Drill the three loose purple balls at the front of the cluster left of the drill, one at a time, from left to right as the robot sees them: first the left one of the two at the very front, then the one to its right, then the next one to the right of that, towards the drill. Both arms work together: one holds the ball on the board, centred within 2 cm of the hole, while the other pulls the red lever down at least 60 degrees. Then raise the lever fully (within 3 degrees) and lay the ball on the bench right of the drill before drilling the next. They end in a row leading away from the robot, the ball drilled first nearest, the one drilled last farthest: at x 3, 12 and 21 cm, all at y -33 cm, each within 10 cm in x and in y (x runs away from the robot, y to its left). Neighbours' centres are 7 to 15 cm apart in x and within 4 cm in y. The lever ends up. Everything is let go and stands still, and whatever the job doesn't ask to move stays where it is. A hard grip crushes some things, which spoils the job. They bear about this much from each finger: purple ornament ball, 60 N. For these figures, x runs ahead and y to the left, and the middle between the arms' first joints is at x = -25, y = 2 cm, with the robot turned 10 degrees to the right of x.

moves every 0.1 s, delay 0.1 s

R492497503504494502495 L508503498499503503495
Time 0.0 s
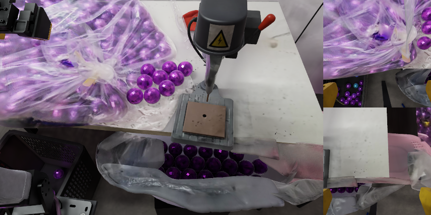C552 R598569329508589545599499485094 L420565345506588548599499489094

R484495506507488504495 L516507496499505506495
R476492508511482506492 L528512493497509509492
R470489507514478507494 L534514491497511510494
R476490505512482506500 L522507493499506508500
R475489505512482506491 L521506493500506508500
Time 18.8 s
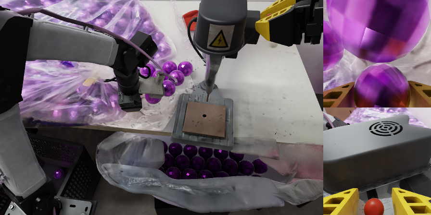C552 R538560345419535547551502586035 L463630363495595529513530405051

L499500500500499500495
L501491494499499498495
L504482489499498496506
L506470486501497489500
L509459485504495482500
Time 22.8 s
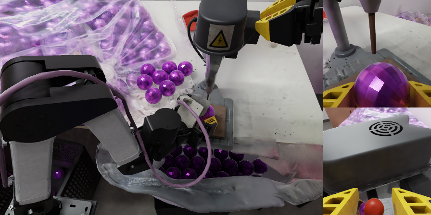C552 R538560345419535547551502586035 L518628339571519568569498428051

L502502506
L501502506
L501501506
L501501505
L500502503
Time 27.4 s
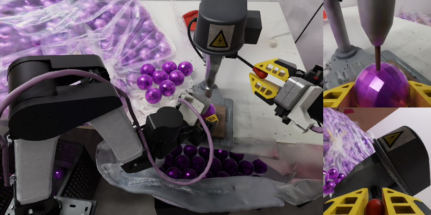C552 R534572327422487561540415533015 L519629341570519569570498429051

R498512502496500499500
R498512502496500499500
R499511502496500499500
R500497505488500500500
R502483508480500502500
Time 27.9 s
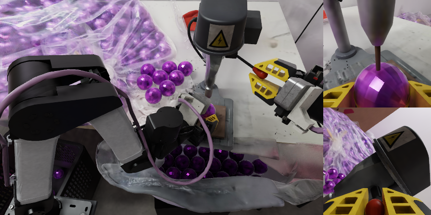C552 R534572327422487561540415533015 L519629341570519569570498429051

R502482508480500502500
R503480510478501504500
R504479511478501505500
R504477514475501506500
R504478516474501506500
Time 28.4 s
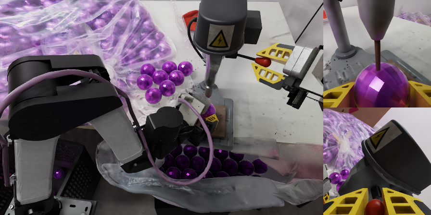C552 R535567329421501561542429556015 L519629341570519569570498429051

R505480517474502506500
R506481519475502506500
R506484520475503506500
R506485521475503506500
R506487522475503506500
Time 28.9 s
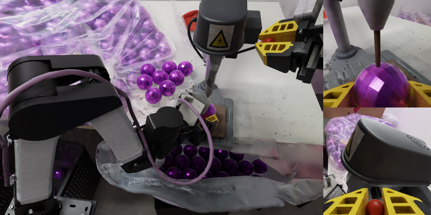C552 R536562335420518557546458578015 L519629341570519569570498429051

R507489523476503506500
R507492524476503505500 L499500500
R507496524475503505500 L499499500
R507499525475503504500
R508501526475503504500
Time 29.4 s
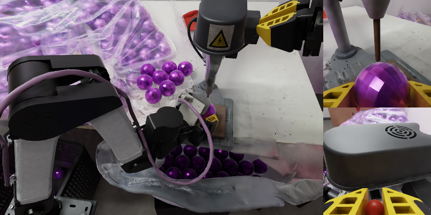C552 R537560342418530548548493587015 L519629341570519569570498429051

R507502520484503502500
R505502514492503500500
R505502510499503498540 L499499500500500501530
R505502511499504498540 L499499500500500501530
R505501510500504498524 L500495501501500499518
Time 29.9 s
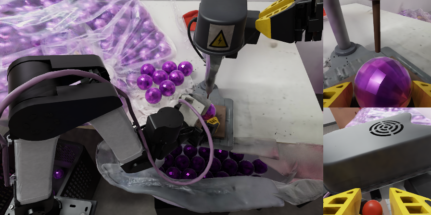C552 R538560346416535541547510587041 L518631340570522568570499429070

R505498507501503498500 L503486502502500496500
R504497505501503499500 L503487502502500496500
R502498504 L503487502502500496500
R508496489503499499500 L497486497502499496500
R515492476506497499500 L491485492502499496500
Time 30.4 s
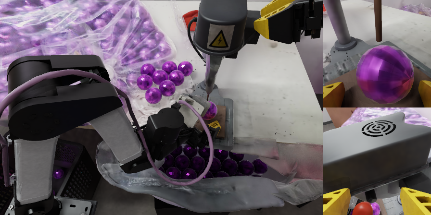C552 R539560347418536544550509586054 L517632340569524568570500429079

R515491473507496499500 L490485491502499496500
R517501471509496501500 L484488489501498498500
R517516474510495503500 L479490485500496500500
R512536481508497504511 L473492487498494504500
R501542489508497504511 L471494492497492507500
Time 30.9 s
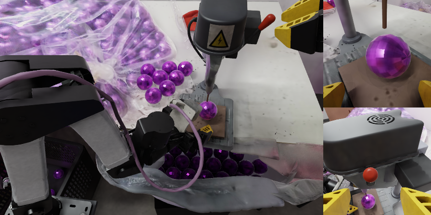C552 R548562342420534549552502585056 L510630335568526568570501429079

R492536494509496503507 L474497498496491508500
R489530495511496504500 L473502503495491509500
R488528495511496504500 L472507505494491510500
R487530493509496504500 L472507507494491510500
R486531494509496504511 L471506512494490509495
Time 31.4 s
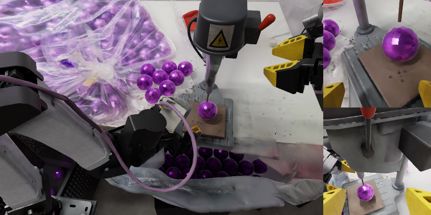C552 R547581340419530550553499585065 L501627334561535571574505433079

R486531494509496504511 L470505516494489509495
R488529494508496504506 L473505516495490509491
R489530496507497504500 L473502517495490509491
R488533497507497504500 L474499519495490509493
R489526496506497503500 L481495517497491506500
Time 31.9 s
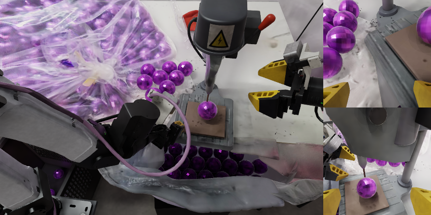C552 R543596338417525550551497586075 L490629338548548574580511441067

R488526497506498503500 L483492518497491506500
R488524499508498502500 L481493519497491507500
R485531499506499502500 L478492522497490507500
R485531500504499502500 L479491522498490506500
R489516501506500502500 L487493515499494504500
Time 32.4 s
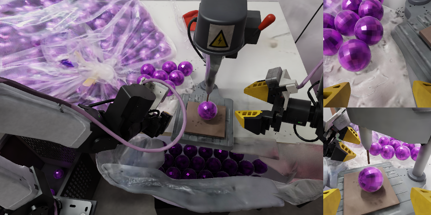C552 R539611337415522547548499587075 L482627344535556575585515450066

R490509503506501502500 L491493514500495504500
R490507502505501502500 L494492515501496503500
R489511500 L496489516502496501500
R490513498500500501500 L499491515503496500500
R492510497 L500494512502497500500
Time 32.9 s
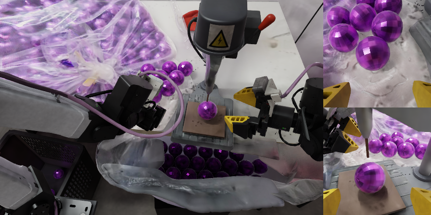C552 R534617340414520548548497587075 L477627348527560576587519454066

R493509496500499500500 L502496511
R494509495499499500500 L502497512
R494509495 L502498511
R493509495498499500500 L503498511
R493509496 L504496511503499498500
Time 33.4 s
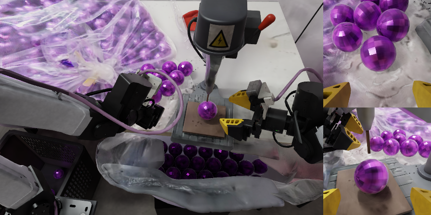C552 R532620340414520547548498588075 L476628349525560576587520455066

R496507496 L506495510503499498500
R498504497 L507493509503499497500
R499501497 L507493509503499497500
R499501496 L507493509503499497500
R499501496 L507493509503499497500
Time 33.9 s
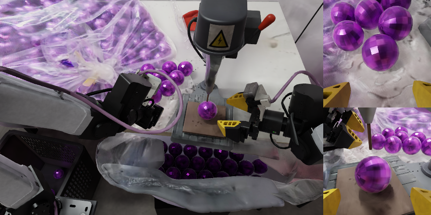C552 R531622340414520547548499588075 L476628349524561576587520455066

R498501496 L506493508503499498500
R499502496 L503494505
R499502496 L501497503
R500503496
R500502497
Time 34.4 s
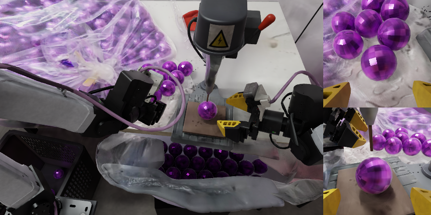C552 R531621339414520547547498588075 L478627351526558577588519456066

R500501498
hold
hold
hold
hold
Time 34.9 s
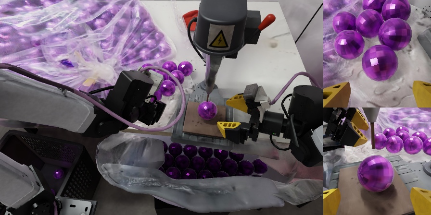C552 R531622339414520547547499588075 L478627352525558578588520457066

hold
R489504505
R479507511
R474508515
R477503520
R484498520502503500495
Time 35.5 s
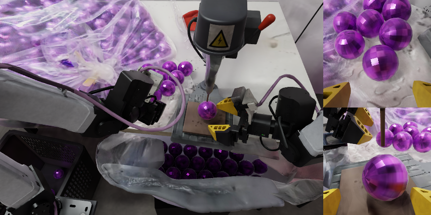C552 R524626339413522543545501589075 L477627352525558578588520457066

R488497518502503500495
R494497513502503500491
R498500509501502500491
R500500506500502500491
R500499506501501500491
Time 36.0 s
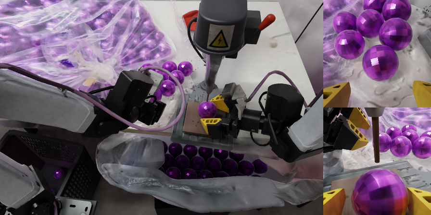C552 R520625343414522545546500589063 L477627352525558578588520457066

R500498506501501501491
R500498505501501501491
R500498505501501500491
R500498504501501500491
R500499503501500500495
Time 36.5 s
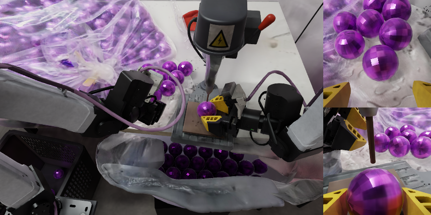C552 R520625344414522546547500588053 L477627352525558578588520457066

R500500501500500500495
R510501493498498499495 L502504507
R520501486497497499506 L505508514
R531500480494498497500 L507511518
R540497478493499495500 L509509519
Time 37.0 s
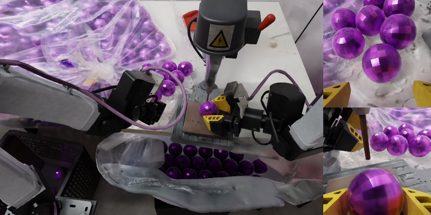C552 R523625344414523546548501588053 L477629354523560577588521458066

R528497480494498495500 L509502514502502496500
R528498482493498495500 L510500514502502495500
R530503481491498494500 L511500514502502495500
R537502482490499494500 L511502514502502496500
R540497486492500494500 L510503513501503496500
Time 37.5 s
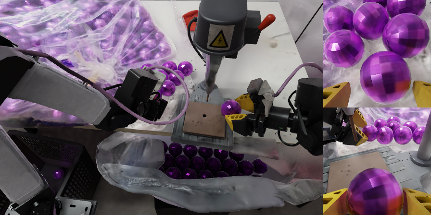C552 R538622341419531550553502585053 L479633359522560577588522458066

R538495487492499494500 L508501510501503496500
R537496487492499494500 L508499508502502496500
R537495487492499494500 L507497505502502496500
R536495486492499495500 L507497503501502497500
R524495485493497497500 L506496502501502497500
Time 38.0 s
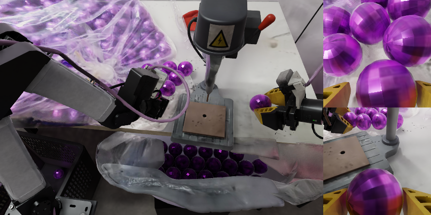C552 R557620344427542554560500580053 L479635362523560577588521458066

R524496487494498497500 L506496502501502497500
R526497490495499497500 L505498501501502497500
R529497494496500497500 L504498501
R532507498496502496500 L502499500
R530516498496502496500
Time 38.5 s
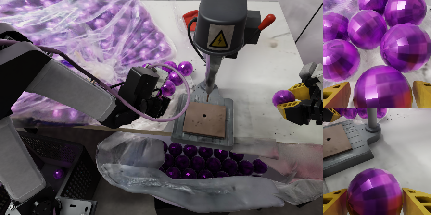C552 R571618345433549556563497578053 L481634362525558577588519457066

R526519498496503496500
R520523498496503496500 L499502499
R515526500497503495500 L498502499
R509528500498502497500 L498502499
R506528497498502498500 L498503499
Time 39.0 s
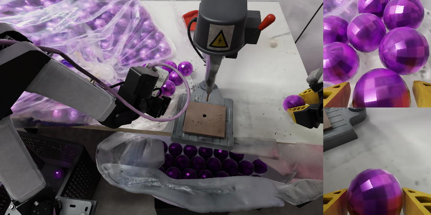C552 R581627346440556557567496574053 L481634363526557578588519456066

R501524493497501501500 L499502498
R499520491497500502500 L499502498
R499513492497500502500 L499502498
R498508492498500502500 L499502498
R497504492498500502519 L499502498499500501495
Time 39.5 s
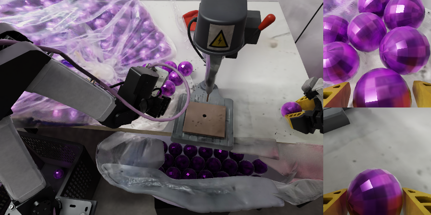C552 R583634347441558557568496573053 L481634363526558577588519457066

R497504491498500503519 L499501499499500501495
R497504491498500503513 L499501499500500501491
R496504490497500503500 L499501499500500501491
R496503492498499503500 L499501499500500501491
R496501495 L500501500500500501491
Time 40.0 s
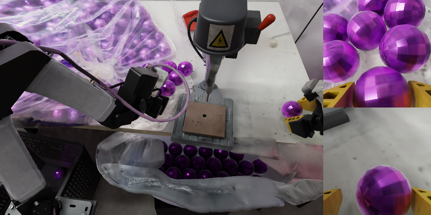C552 R583635346442558557568497573071 L481634362526558577588519456054

R497499496 L500500500500500500491
R497499497 L500500500500500500491
R497499498 L500500500500500500495
R498499499 L500500500500500500495
R499487490497499503500 L498492493499501500495
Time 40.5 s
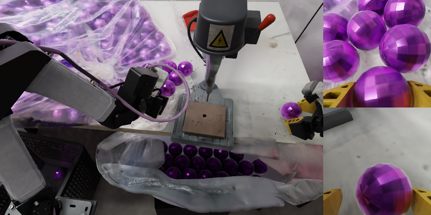C552 R582635345441558556568498574071 L481635362526558577588519456052

R500475481495498504500 L496484487499502500506
R500452480496498505500 L495469480501504497500
R499430486501497505500 L497455477504506492500
R488420492504496506500 L506448472507508488500
R477421493504495508500 L514449467508508486500
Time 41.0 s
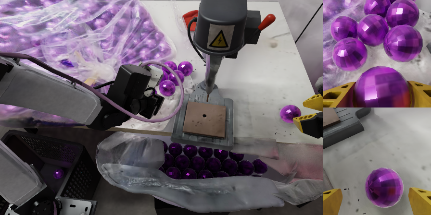C552 R583623340438556554567503574071 L478627357529556578588518455052

R471434492501495508495 L521463467506508487500
R471442494500495508495 L523475470505506488500
R473448495500496507491 L521482475505504489500
R481460496499498506492 L514485483504501490500
R481459497500498505494 L516480485506501488500
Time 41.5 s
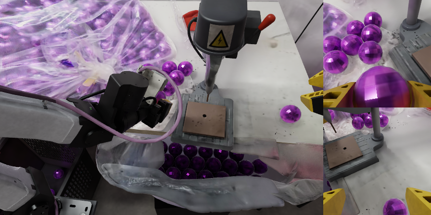C552 R576602339431550553562504578065 L485618346543548576583512446052

R481456498501498504500 L520475485507501486500
R478449499503497504500 L524475480508502484500
R482456498503498503500 L519477485507501486500
R482456497503498504495 L520478487506501485500
R481456497502498504495 L524478486506502485500
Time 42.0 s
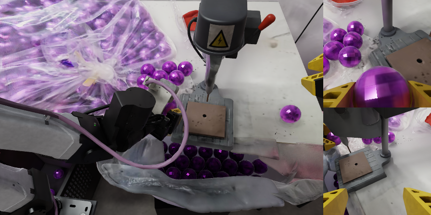C552 R569588338427545551559505580059 L492617337552541575580509440052

R478450498502497504491 L530481481506504484500
R482456498503497503491 L524485485505504486500
R482455498503498503494 L522490493505503487500
R482455498503499503500 L523492500505504486500
R479449500504498503500 L528495500506505486500
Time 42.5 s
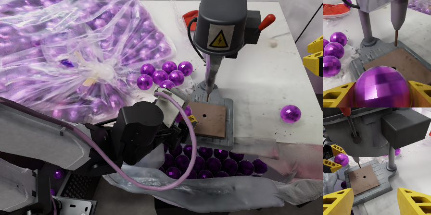C552 R563574338423541548556508583047 L502616331561531573576504435052

R483455499505499503500 L524492500505505487500
R478459503506499503500 L524492503505507487500
R472464507506500502500 L525493508506508487500
R467462512508500501500 L526500511505508488500
R470470516509502500500 L525501515505506490500
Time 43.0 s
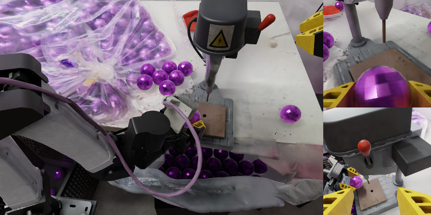C552 R553562339419536545551509585047 L508624332566527570573502431052

R476479519509504498500 L526493516505505490500
R481488519508505497500 L523491515504504491500
R486493517506505497500 L518494511503504494500
R490496513505505497495 L514496509502503495500
R492497511505504498495 L512497507501503497500
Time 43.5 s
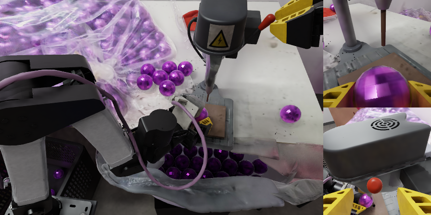C552 R543559343417534544549506587046 L514628338569521570571500430052

R492499509504504498491 L511498506
R493498508504503498492 L510499506
R493497507504503498495 L509500506500501499500
R493496507504503498500 L509501506
R493498507504502498500 L508501506
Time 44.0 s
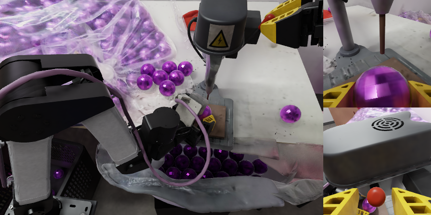C552 R540560344417534544548507587035 L517628340569520569571499429052

R495497507504503498500 L506501505
R498496507504503498500 L504501504
R500496507504504498500 L504501503
R500496507504503498500 L504501503
R500495507504503498500 L503501502
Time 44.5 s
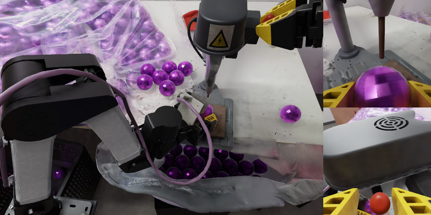C552 R538561344417534543548507588035 L518628341569519569571499429052

R500495506504503498500 L502502501
R500495505504503498500 L501502500
R500496504503502498500
R500496502
R500496500
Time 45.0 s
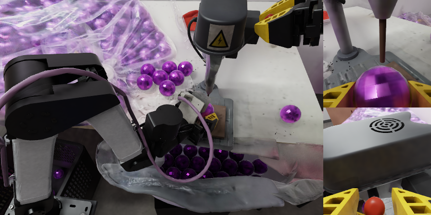C552 R538561345418535546550504587035 L518628342570519569570498429052

R500496499
R500496499
R500495499
R500495499
R500496499
R500498499
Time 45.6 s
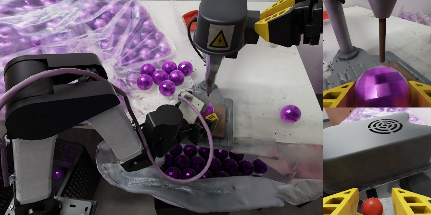C552 R538560346419535547551503586035 L518628342570519569570498429052

hold
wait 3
R500500499500500501495
R500499498500500501495
R500500499500500501491
R500500499500500501491
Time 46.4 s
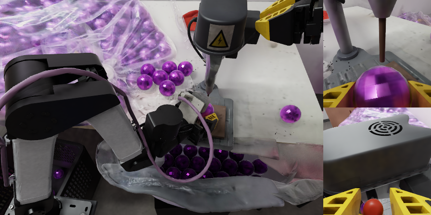C552 R538560346419535547551502586031 L518628342570519569570498429052

R500501500500500501491
R500502500499500500491
R500502500499500500491
R500502500499500500492
R500502500499500500493
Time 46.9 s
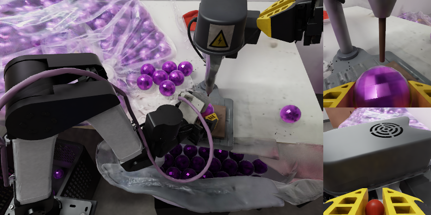C552 R538559345419534547550502586015 L518628342570519569570498429052

R500502500499500500495
R500502500499500500495
R498503493507500499506
R496504485515500497500 L500501499
R494507480521500495500 L500502499
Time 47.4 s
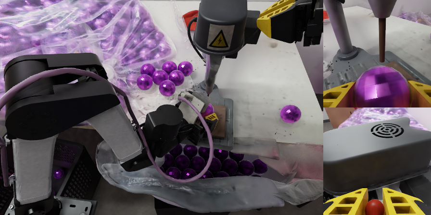C552 R538559344419532548550498586015 L518628342570519569570498429052

R493510478522501494500 L500502499
R494512481522501494500 L500502500
R494514483522500494500 L500502500
R495515486521500494500
R495517487521500494500
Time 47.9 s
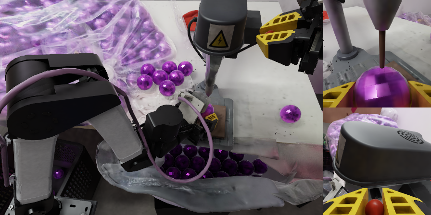C552 R536561336421519558550466580015 L518628342570519569570498429052

R495519488521500493500
R495521489521500493500
R495523490521500493500
R496524491521500493500
R496520495513500495500
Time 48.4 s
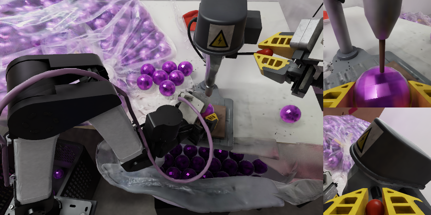C552 R535565331422505562546438563015 L518628342570519569570498429052

R497520497511500495500
R497520497510500495500
R497520497512501495500
R497517498508501496500
R498517499506501496500
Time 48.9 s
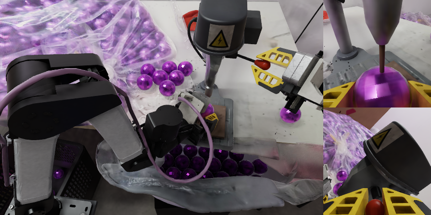C552 R535568328422495562543424549015 L518628342570519569570498429052

R498517500506501496500
R498519500508501496500
R498520500508500496500
R498517501505500497500
R498515502
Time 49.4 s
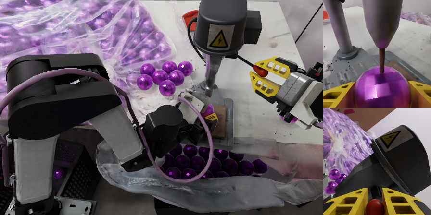C552 R534571327422488561541416536015 L518628342570519569570498429052

R498513503
R498512503497501498500
R498512503496501498500
R498512503496501498500
R498512503496500498500
R498512503496500498500
R498511503496500498500
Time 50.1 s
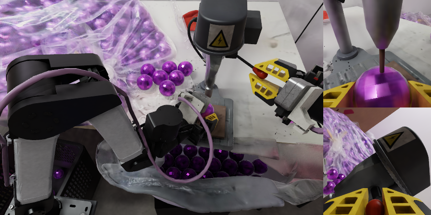C552 R534572327422487561540415533015 L518628342570519569570498429052

R500497506488500500500
R502483508480500502500
R502482509480500502500
R502480510477501504500
R503478512477501504500
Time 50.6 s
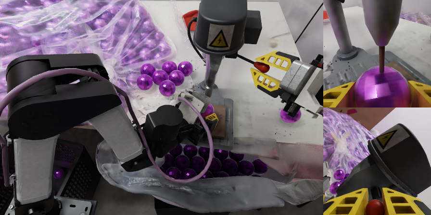C552 R535569328421495561541421546015 L519628342570519569570498429052

R504477514474501505500
R505478516473501506500
R505480517474502506500
R505482518475502506500
R506484520475502506500
